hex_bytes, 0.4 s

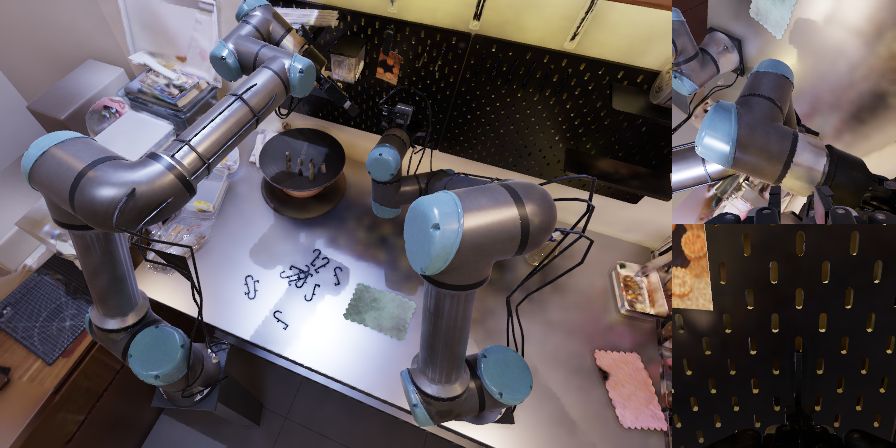R 214 724 858, 36 31 88, 93 1 -38, 4. L 41 583 724, 74 57 -36, 0 54 84, 27. Camera 1038, 0 83 56, 100 0 0

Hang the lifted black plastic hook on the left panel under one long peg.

81780D809800800800FF8800800800800800800B33
